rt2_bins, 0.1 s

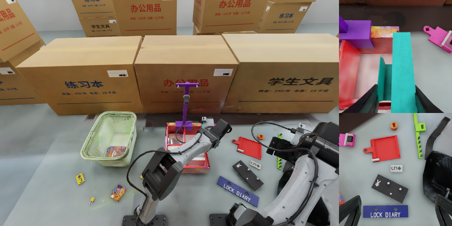R 190 -373 293, 46 -28 -84, -55 -83 -3, 92. L 381 -118 151, 68 -5 -73, -5 -100 2, 40. Camera -71 69 822, 68 1 -73, -1 -100 -2

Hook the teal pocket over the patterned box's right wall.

0 130 131 128 125 122 139 17 123 133 134 119 135 129 181
